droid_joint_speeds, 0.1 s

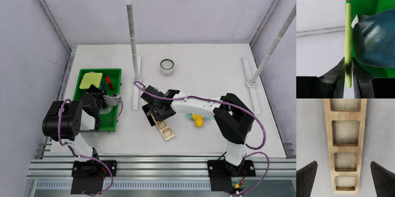R joints 56 107 74 -38 8 25, 226 4 48, 30 18 -94, 49 -87 -1, 75. L joints 1 98 16 70 3 89, 390 341 93, 98 -3 -21, -21 -4 -98, 8. Camera -171 20 941, 50 4 -87, 1 -100 -4

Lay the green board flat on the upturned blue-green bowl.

[-0.02, -0.24, 0.05, -0.27, 0.09, 0.03, 0.10, -0.07, 0.02, 0.01, 0.02, -0.15, -0.03, 0.45]
